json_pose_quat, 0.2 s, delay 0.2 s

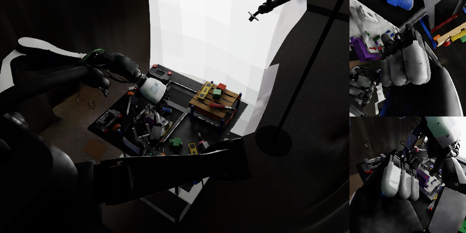R 342 -2 117, 98 16 -7, 17 -91 39, 46, tips 36 106 71, 37 36 77, 23 74 6, 39 72 -7, 54 70 -19. L 402 51 48, -58 -9 -81, 29 -95 -9, 80, tips 31 -126 77, 34 -22 81, 19 -74 13, 34 -73 -1, 49 -73 -14. Camera -164 -429 899, 55 34 -77, 53 -85 0
{"right": {"position": [0.342, -0.002, 0.117], "rotation": [0.081, 0.704, 0.202, 0.676], "gripper": 0.046, "thumb": [0.036, 0.106, 0.071], "index": [0.037, 0.036, 0.077], "middle": [0.023, 0.074, 0.006], "ring": [0.039, 0.072, -0.007], "little": [0.054, 0.070, -0.019]}, "left": {"position": [0.402, 0.051, 0.048], "rotation": [0.000, 0.939, 0.153, -0.307], "gripper": 0.080, "thumb": [0.031, -0.126, 0.077], "index": [0.034, -0.022, 0.081], "middle": [0.019, -0.074, 0.013], "ring": [0.034, -0.073, -0.001], "little": [0.049, -0.073, -0.014]}}

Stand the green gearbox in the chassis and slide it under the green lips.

{"right": {"position": [0.344, -0.013, 0.126], "rotation": [0.132, 0.597, 0.296, 0.734], "gripper": 0.052, "index": [0.037, 0.037, 0.077]}, "left": {"rotation": [0.001, 0.939, 0.153, -0.308], "gripper": 0.085, "thumb": [0.031, -0.125, 0.077]}}
